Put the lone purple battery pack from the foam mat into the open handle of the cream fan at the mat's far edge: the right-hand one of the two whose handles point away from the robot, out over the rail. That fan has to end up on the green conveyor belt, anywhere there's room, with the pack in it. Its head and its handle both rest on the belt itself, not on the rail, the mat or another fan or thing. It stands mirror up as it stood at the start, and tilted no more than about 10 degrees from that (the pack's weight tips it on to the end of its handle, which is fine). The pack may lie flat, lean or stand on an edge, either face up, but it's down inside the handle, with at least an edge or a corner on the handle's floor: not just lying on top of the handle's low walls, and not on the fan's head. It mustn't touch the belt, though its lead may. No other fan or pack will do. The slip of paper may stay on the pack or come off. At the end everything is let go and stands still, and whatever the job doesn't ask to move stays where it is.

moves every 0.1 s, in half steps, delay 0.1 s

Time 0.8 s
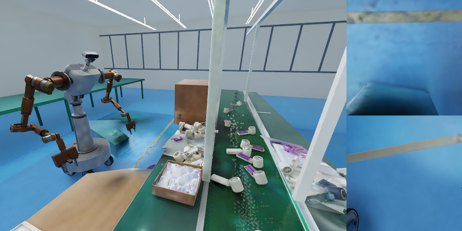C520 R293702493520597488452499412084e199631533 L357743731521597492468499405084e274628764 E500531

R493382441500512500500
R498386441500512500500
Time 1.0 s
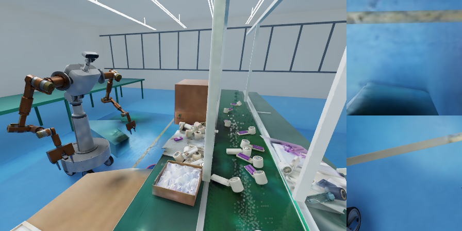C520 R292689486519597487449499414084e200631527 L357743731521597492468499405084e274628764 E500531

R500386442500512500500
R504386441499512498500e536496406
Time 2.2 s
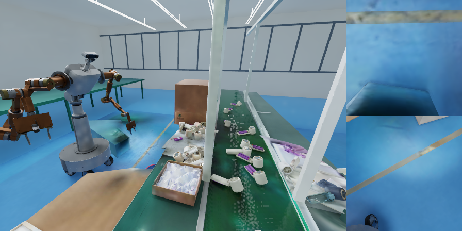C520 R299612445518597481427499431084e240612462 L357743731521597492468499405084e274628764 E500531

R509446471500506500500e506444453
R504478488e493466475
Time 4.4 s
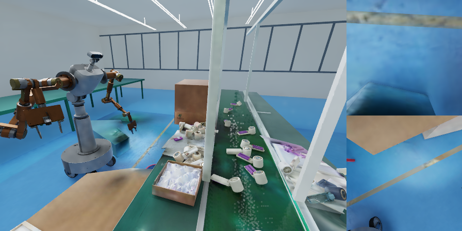C520 R327601439519596481430500429084e268602449 L361743734522597494475499403084e276628761 E500531

B519495516
B519494516
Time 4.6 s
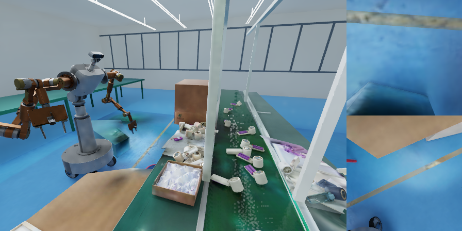C520 R332601439520596481431500428084e273602448 L362743735522597494477499403084e277628760 E500531

B518494516
B518494517
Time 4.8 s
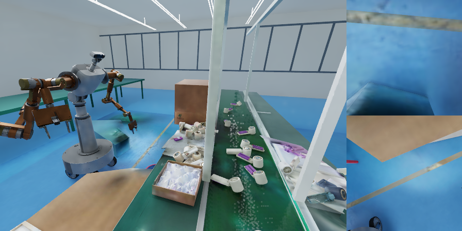C520 R338601439520596481432500427084e278602448 L362743735522597495478499402084e277628760 E500531

B518494517
B518494516
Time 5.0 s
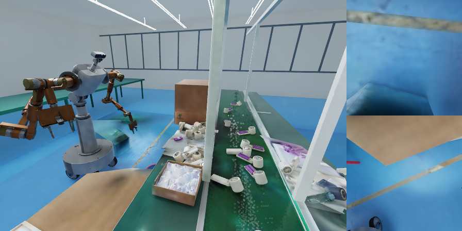C520 R343601439520596482433500426084e283602447 L363743736522597495480499402084e277628759 E500531

B519494516
B519495516
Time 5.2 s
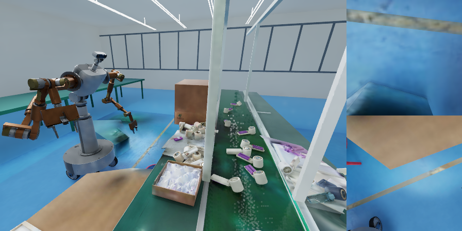C520 R348601440520596482434500425084e289602446 L364743737522597495481499402084e278628758 E500531

B519495516
B518495517
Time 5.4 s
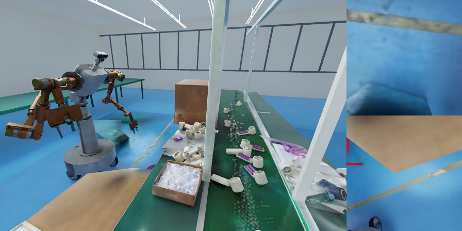C520 R354601440521596482435500424084e294602446 L365743737522597496483499402084e278628758 E500531

B518494517
B518494516
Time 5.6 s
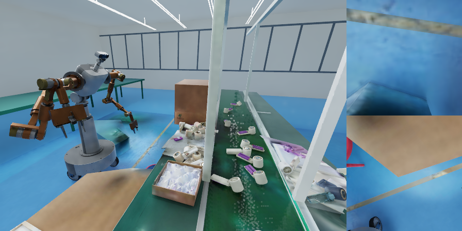C520 R359601441521596483437500423084e299602446 L366743738522597496484499401084e279628757 E500531

B518494516
B518494516
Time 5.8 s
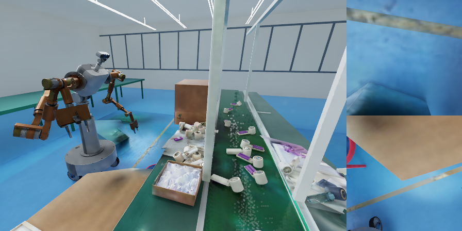C520 R364601442521596483438500422084e305602445 L366743739522597496486499401084e279628757 E500531

B518494516
B518494516
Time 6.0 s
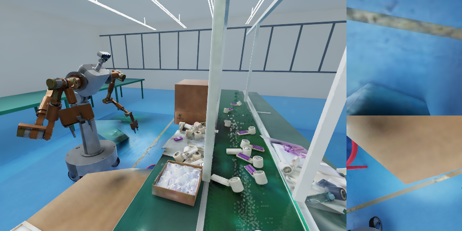C520 R370601442522596483439500421084e310602445 L367743740522597497487499401084e280628756 E500531

B519495517
B519495516
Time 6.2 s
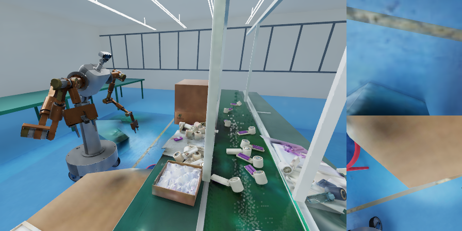C520 R375601443522596484440500420084e315602445 L368743740522597497489499401084e280628755 E500531

B519495516
B518494516
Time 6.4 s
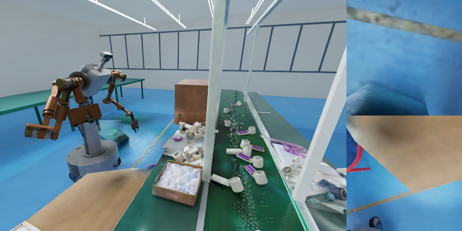C520 R380601444522596484441500419084e320602445 L368743741522597497490499400084e281628755 E500531

B518494516
B518494517
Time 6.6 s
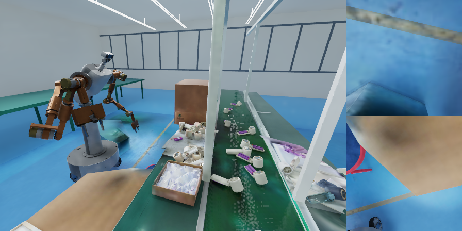C520 R385601445522596484443500418084e326602445 L369743742522597498492499400084e281628754 E500531

B518494516
B518494517
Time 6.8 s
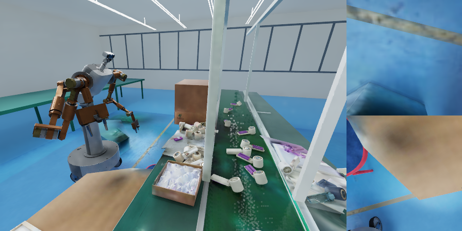C520 R391601446523596485444500417084e331602445 L370743743522597498493499400084e282628753 E500531

B518494516
B518494516
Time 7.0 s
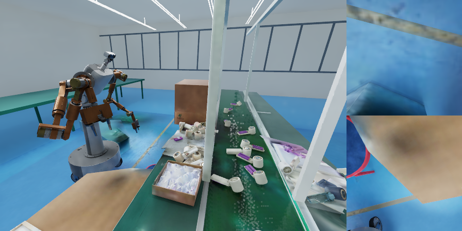C520 R396601447523596485445500416084e336602445 L371743743522597498495499400084e282628753 E500531

B518495517
B518495516
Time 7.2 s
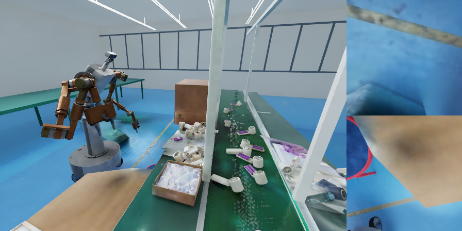C520 R401601448523596485446500416084e341602446 L371743744522597499496499400084e283628752 E500531

B518495516
B519495516
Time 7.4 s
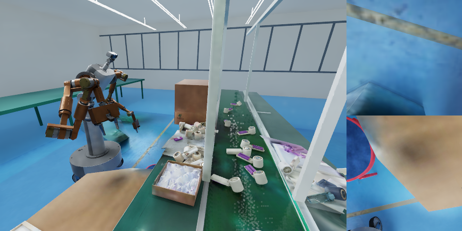C520 R406601449523596486448500415084e347602446 L372743745522597499498499400084e283628752 E500531

B519495516
B519495517
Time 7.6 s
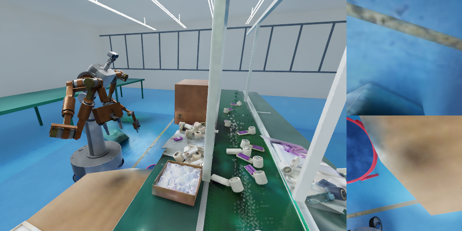C520 R411601451523596486449500414084e352602446 L372743745522597499500499400084e284628751 E500531

B519495517
B519495517
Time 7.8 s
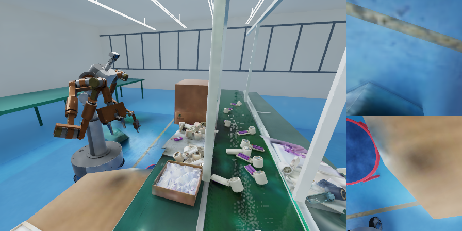C520 R417601452524596486450500413084e357602447 L373743746523597500501499400084e285628750 E500531

B519496516
B518496516
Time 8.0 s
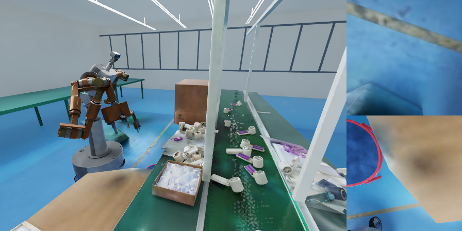C520 R422601454524596487452500412084e362602447 L374743747523597500503499400084e285628750 E500531

B518496516
B518496516
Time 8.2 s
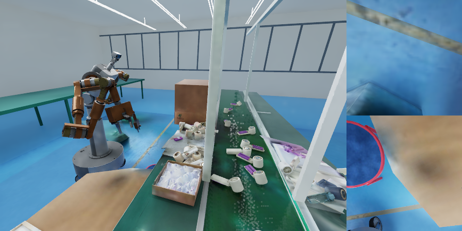C520 R427601455524596487453500412084e367602448 L374743748523597500504499400084e286628749 E500531

B519496517
B519496517
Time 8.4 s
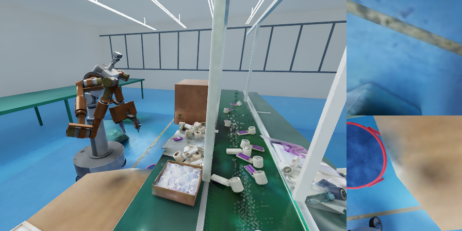C520 R432601457524596487454500411084e373602449 L375743749522597501506499400084e286628749 E500531

B519495516
B519495516
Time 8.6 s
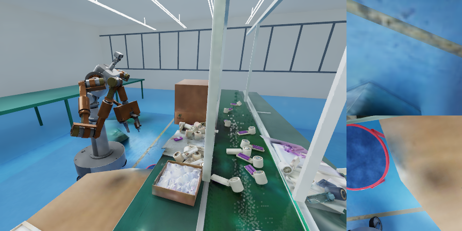C520 R437601459524596488456500410084e378602450 L375743750522597501507499400084e287628748 E500531

B519495516
B519496516
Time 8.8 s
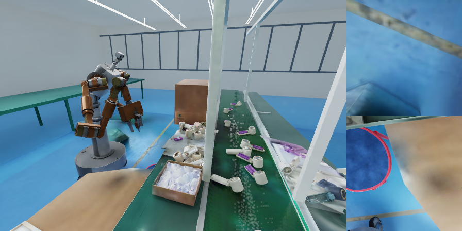C520 R442601460525596488457500410084e383602451 L376743750522597501509499400084e287628748 E500531

B519496516
B519496516
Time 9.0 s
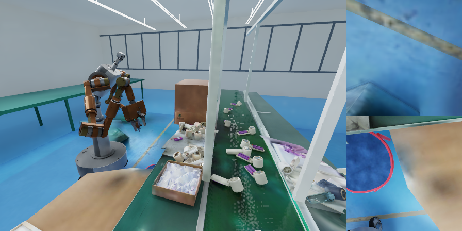C520 R447601462525596489459500409084e388602451 L377743751522597502510499401084e288628747 E500531

B518496516
B518496517
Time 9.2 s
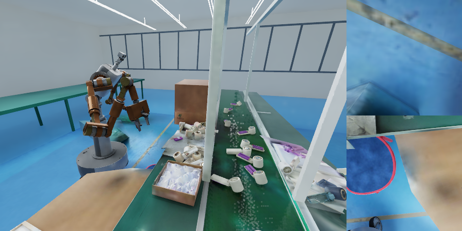C520 R452601464525596489460500408084e393602453 L377743752522597502512499401084e289628747 E500531

B518496516
B519495516
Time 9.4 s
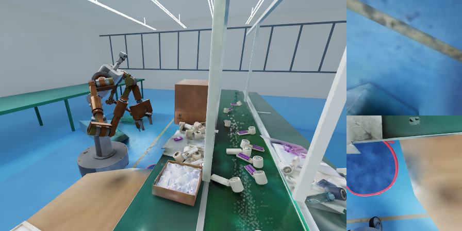C520 R457601466525596489461500408084e398602454 L378743753522597502513499401084e289628746 E500531

B519495517
B519495517
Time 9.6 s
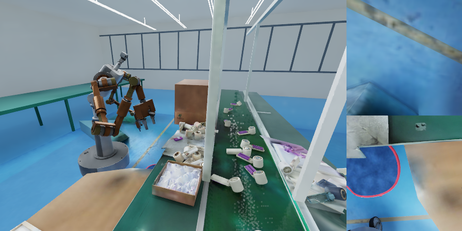C520 R462601468525596490463500407084e403602455 L378743754522597503515499401084e290628746 E500531

B519496517
B519496516
